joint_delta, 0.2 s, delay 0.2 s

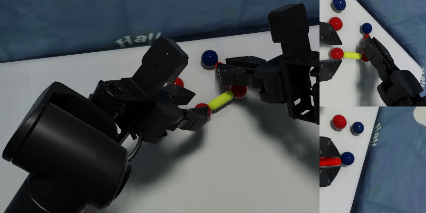R joints -4 -30 1 -119 -55 67 -12, 505 -200 32, 63 33 -70, 30 -94 -17, 18. L joints -34 14 -44 -114 4 81 -37, 433 -107 66, 25 -60 -76, -92 -40 1, 29. Camera 147 34 761, 39 -11 -91, -27 -96 0

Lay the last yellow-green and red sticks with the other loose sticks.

R500500500500500500500482 L433475460581555482517501
